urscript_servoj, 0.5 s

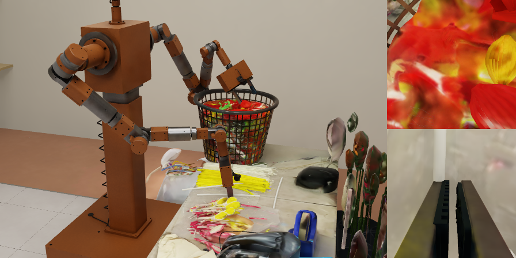R joints 132 -110 -101 -46 -8 81 3, 509 -33 21, 17 5 -98, 31 -95 1, 4. L joints -111 -70 118 -142 -13 119 0, 469 388 327, 57 -2 -82, -52 -78 -35, 88. Camera 939 -1680 927, -32 88 -34, 94 34 0
servoj([2.3098, -1.9128, -1.7609, -0.7968, -0.1351, 1.4094, 0.0519]) # right
rq_move(243) # right
servoj([-1.9351, -1.2179, 2.0512, -2.4754, -0.2296, 2.0738, -0.0016]) # left
rq_move(0) # left

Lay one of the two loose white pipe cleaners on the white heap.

servoj([2.3124, -1.9080, -1.7454, -0.8648, -0.1211, 1.4722, 0.0375]) # right
rq_move(255) # right
